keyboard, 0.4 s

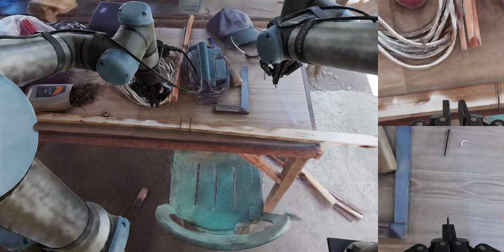R 250 652 620, 0 100 0, 100 0 -1, 1. L -144 652 541, 0 100 0, 97 0 -23, 13. Camera 759, -4 82 56, 100 5 0

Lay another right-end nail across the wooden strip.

R> a89 s63 e2 x1 L> a76 w68 e12
